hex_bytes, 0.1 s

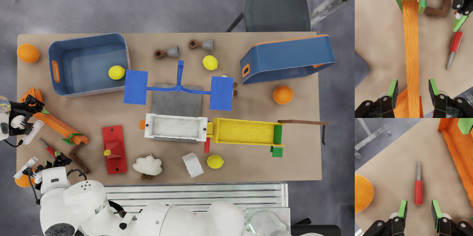R -448 888 -124, -46 77 44, 69 0 72, 40. L -470 833 26, 15 98 -10, -53 -1 -85, 51. Camera 931, 2 100 3, 100 -2 0

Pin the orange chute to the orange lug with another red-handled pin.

8058048717EC7FB8218397FD7FE87580080080064B
